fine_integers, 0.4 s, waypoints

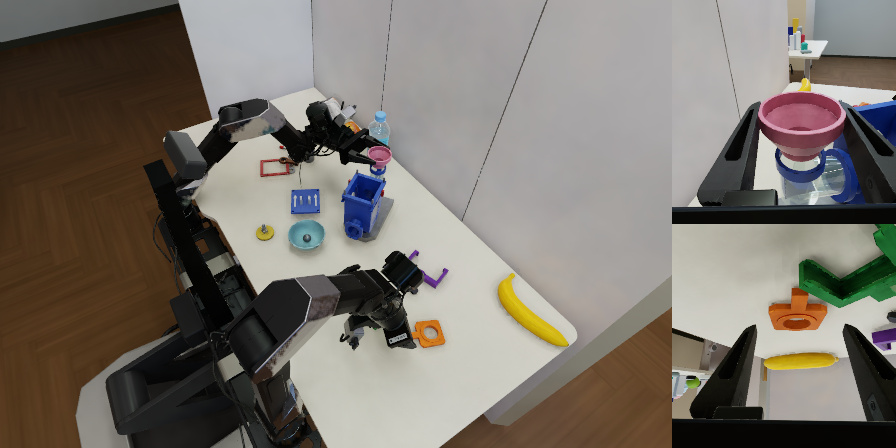R 304 -338 50, 46 -20 -86, 39 92 0, 70. L 472 22 189, 32 -93 17, -95 -32 -1, 59. Camera -15 -563 831, 34 54 -77, 85 -53 0
30371,-33839,5005,5192,25714,-1443,6958,47238,2228,18907,12989,-9380,15402,5940

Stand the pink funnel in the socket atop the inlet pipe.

30375,-33837,5020,5190,25708,-1439,7004,47232,2255,18348,12918,-9426,15438,1917
